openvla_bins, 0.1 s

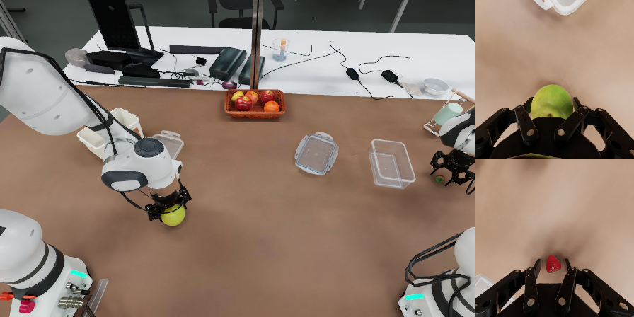R 804 79 1022, 0 64 77, 54 64 -54, 56. L -231 197 919, 0 63 77, 84 -42 35, 88. Camera 857, 0 -64 -77

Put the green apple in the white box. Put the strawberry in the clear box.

128 128 128 128 128 128 48 128 127 128 128 128 128 140
